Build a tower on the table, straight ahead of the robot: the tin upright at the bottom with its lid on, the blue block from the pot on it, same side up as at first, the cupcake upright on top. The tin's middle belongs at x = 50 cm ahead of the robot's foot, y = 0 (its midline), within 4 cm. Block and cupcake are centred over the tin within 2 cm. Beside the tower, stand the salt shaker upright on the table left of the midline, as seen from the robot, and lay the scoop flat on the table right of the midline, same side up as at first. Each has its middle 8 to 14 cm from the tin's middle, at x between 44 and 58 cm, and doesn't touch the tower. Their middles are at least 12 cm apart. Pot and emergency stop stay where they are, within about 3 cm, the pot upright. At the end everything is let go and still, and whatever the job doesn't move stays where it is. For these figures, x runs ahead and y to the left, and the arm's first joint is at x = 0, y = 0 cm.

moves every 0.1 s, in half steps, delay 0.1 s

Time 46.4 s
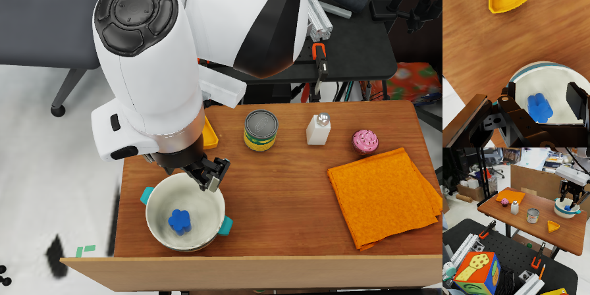C563 R485641306503600501590498457059e513510402

R481500444499496506500
R484500455501496504500
R484500462
R486500471505498504500
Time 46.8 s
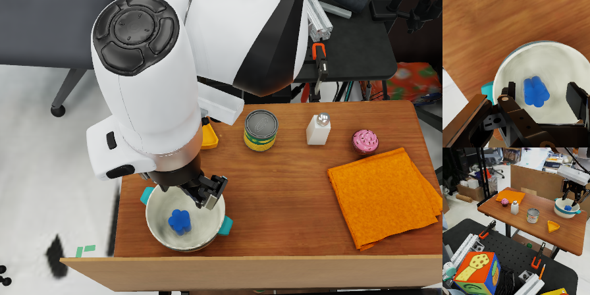C563 R484641299501600498591498458059e513514399

R486496475507498502500
R488496477507498502500
R489494478
R488494481
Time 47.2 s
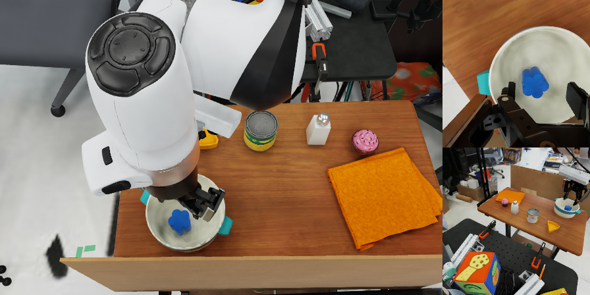C563 R483642295501600498591499458059e512517396

R488496481
R489496486
R491494492
R493494498
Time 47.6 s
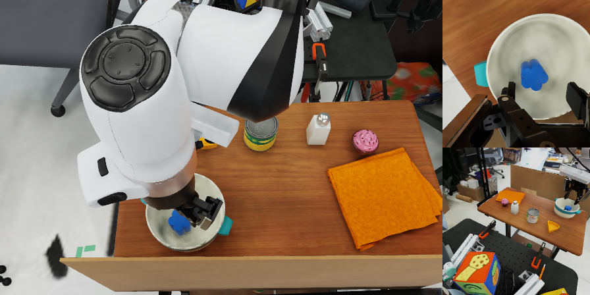C563 R482642292500600498591499458059e512519395

R496492501
R497492502
R495492504
R495492504
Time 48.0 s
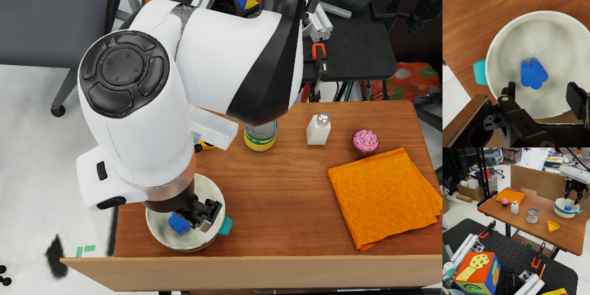C563 R482642291501600499591499459059e512520394

R496494501
R498498501
hold
hold
